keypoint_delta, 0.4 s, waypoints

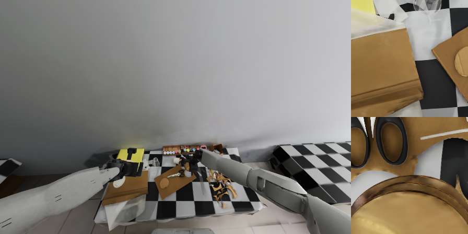R 125 897 389, -31 95 -1, -7 -2 100, 75. L -244 609 254, 2 91 42, 100 1 -7, 89. Base. Camera 973, 0 64 77, 100 0 0

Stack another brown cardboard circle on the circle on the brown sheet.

R367506432519504503521506494 L500500500505500500496500500 B500500500
